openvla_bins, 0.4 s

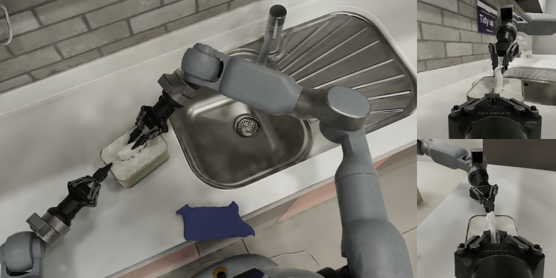R -208 19 1027, -66 68 33, -62 -74 27, 15. L -267 71 1034, 60 -70 38, 80 57 -21, 0. Camera 1090, 0 -35 -94

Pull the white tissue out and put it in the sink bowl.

128 129 127 128 128 128 0 128 128 128 128 128 128 0
